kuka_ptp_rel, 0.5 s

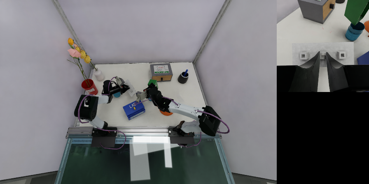R joints 54 74 44 10 31 -80, 318 -74 225, 89 33 -30, -28 -13 -95, 3. L joints -10 93 33 44 47 12, 359 120 126, 51 -84 -18, -85 -52 0, 16. Camera -170 0 962, 50 3 -87, 0 -100 -3

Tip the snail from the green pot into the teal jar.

R: PTP_REL {A1 2.58, A2 -0.37, A3 -3.52, A4 5.98, A5 2.83, A6 -3.44}
R: GRIP(0.0)
L: GRIP(0.0)
